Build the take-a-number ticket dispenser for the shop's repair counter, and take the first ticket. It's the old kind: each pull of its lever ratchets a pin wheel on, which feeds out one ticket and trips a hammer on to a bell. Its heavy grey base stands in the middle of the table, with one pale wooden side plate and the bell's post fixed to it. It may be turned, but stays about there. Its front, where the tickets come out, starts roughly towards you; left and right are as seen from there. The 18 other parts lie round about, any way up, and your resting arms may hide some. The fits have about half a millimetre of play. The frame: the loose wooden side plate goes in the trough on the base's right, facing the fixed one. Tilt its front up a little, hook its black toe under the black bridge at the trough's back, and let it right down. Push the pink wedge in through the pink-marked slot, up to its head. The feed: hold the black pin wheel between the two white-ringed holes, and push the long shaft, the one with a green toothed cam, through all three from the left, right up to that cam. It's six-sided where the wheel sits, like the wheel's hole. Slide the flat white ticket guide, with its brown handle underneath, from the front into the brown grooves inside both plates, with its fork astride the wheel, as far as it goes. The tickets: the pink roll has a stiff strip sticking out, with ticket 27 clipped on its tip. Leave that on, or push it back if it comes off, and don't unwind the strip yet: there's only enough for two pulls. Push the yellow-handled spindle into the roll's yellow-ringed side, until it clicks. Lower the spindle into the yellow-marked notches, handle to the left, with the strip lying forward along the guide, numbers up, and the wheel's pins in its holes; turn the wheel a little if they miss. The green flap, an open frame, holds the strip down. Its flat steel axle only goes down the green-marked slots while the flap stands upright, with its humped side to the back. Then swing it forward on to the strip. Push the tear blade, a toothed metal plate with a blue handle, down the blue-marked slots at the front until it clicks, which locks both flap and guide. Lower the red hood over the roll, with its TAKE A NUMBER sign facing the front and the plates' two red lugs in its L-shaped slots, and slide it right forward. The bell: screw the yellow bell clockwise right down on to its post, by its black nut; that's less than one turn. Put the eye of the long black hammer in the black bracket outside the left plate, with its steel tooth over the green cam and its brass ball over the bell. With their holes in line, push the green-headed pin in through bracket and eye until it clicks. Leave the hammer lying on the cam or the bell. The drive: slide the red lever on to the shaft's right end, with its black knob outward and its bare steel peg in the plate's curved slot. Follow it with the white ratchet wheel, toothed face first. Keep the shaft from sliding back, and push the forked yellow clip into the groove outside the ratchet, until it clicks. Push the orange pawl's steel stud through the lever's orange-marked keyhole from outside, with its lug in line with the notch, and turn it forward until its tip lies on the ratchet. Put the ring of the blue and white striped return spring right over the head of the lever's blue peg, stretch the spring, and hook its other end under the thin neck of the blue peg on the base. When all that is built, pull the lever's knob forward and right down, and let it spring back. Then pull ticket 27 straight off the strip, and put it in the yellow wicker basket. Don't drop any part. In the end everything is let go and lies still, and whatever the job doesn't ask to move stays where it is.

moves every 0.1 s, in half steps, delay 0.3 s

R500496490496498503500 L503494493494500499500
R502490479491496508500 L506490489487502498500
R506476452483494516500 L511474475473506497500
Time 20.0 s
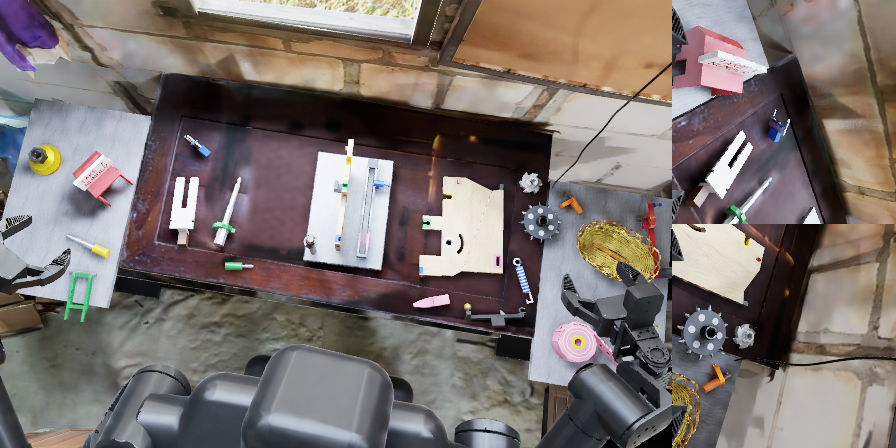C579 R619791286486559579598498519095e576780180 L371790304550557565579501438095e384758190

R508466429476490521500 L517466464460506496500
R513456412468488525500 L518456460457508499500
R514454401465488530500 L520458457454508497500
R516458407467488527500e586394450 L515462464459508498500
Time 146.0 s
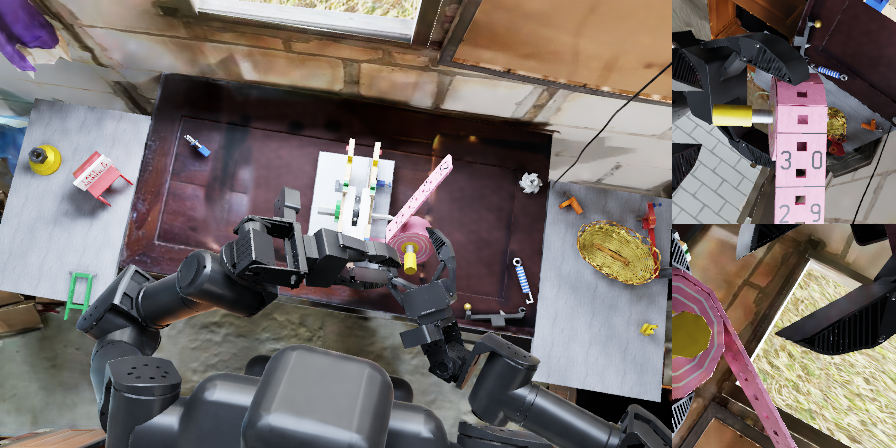C579 R531767299468496595584453526081e618743196 L526754278588546491544426550040e409776255

R506498511500506502490 L500500508507508496515
R513494524502512502490 L500500518515516493515
R521488545504524501490 L496500550530532488512
R526484558505532503490 L496496568545548483500
R521482553505528505490 L493498593555556479500
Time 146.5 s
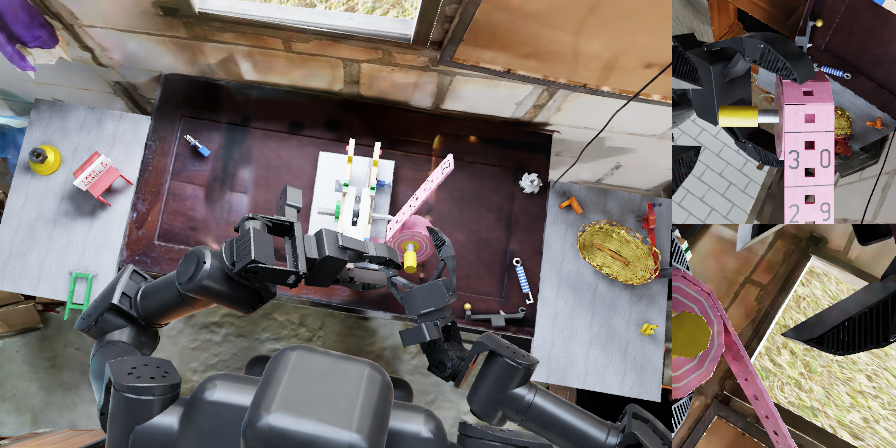C579 R532768300471496596585453524081e617746196 L526754278589545488545423545047e409775256

R519482543505522503490 L494496599560564475500
R516490529504516501490 L495494603566570472500e602400640
R510490518504510501490 L494494609572576471500e636352656
R506496509 L488494602574564481500e560276653
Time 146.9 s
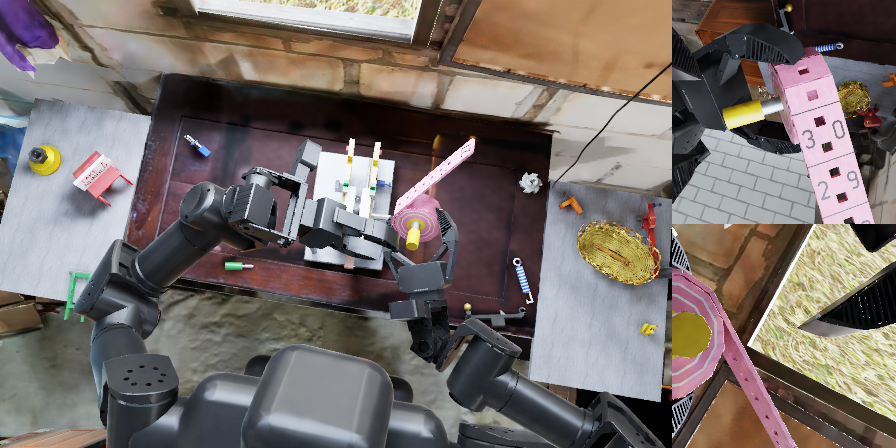C579 R537766311491493599589454504081e611757200 L525753290586540469542409501055e413767269

R503496504 L491492586557560478500e531234630
R502498502 L469496590565578480500e529232602
R502496502 L448506605574594483500e537234580
R502496502 L426504629588610482500e554246566
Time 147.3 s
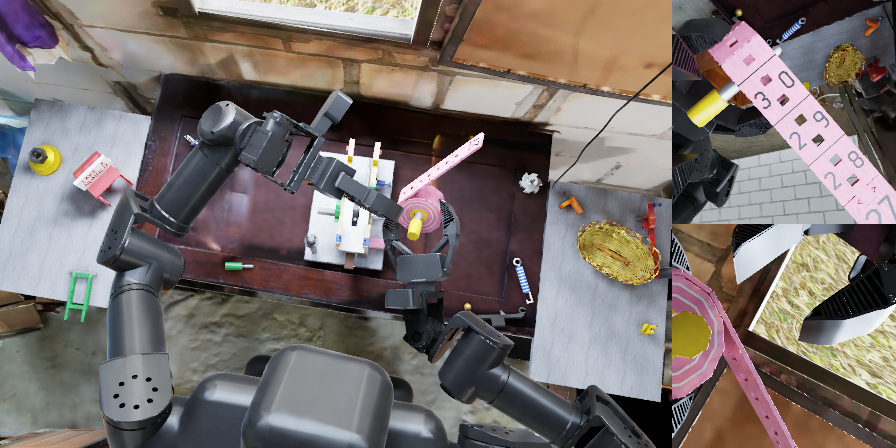C579 R538765313495491600589455500081e609760201 L528752302583538460526409466055e424754285

R498496500 L410504641595618485500e564268554
R487490497 L397504644603626485500e576290544
R487486497 L389510604597622494500e568324533
R489488496 L382518561587618505500e558360523
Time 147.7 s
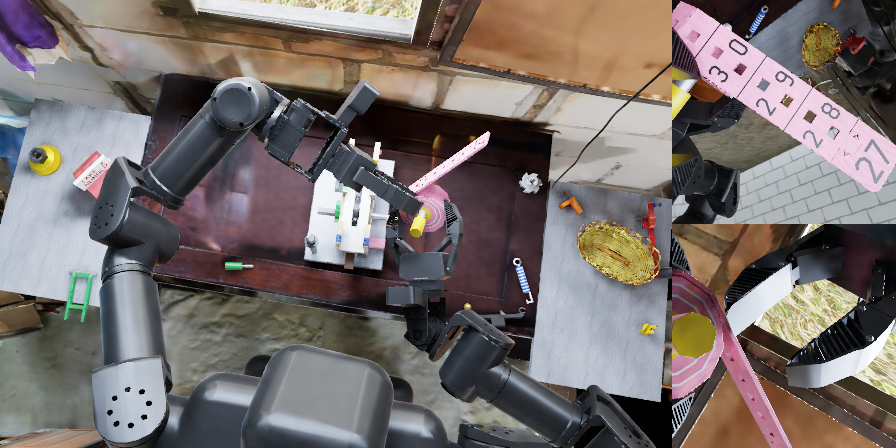C579 R540766314498492600588453498082e609760201 L537753307584536458511415449055e426738293

R495494497 L377514525572608514500e546390515
L386514501555592519500e535416511
L407510493537568523500e526442505
L440506496520538518500e515466503
